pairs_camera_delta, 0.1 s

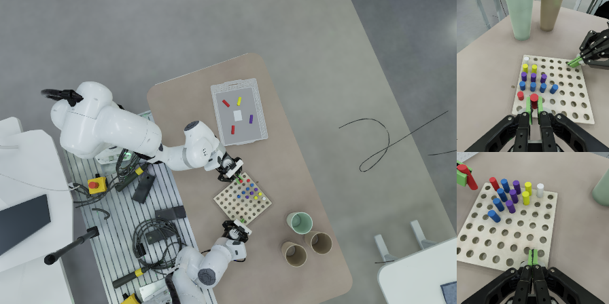R 58 311 1378, 40 -40 82, 79 61 -8, 0. L 47 122 1354, 55 65 52, -68 71 -18, 12. Camera 1437, 0 -14 -99

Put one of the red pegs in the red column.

R: position x=-2 y=+2 z=+3 rotation rx=-0.4 ry=-0.3 rz=+0.0 | L: position x=+9 y=+7 z=+7 rotation rx=-0.4 ry=+3.5 rz=-2.9 grip=-12
